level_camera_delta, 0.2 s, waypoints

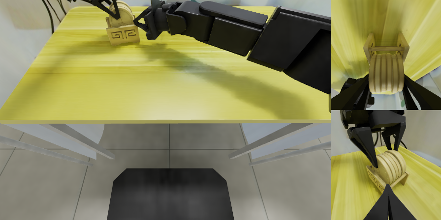R -93 238 467, -85 29 44, 46 -1 89, 0. L -160 216 493, 33 94 9, -22 -1 97, 55. Base. Camera 310, 0 87 49, 100 0 0

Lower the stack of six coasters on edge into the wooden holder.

R502509500498500497500 L496507499500499500487 B500500500
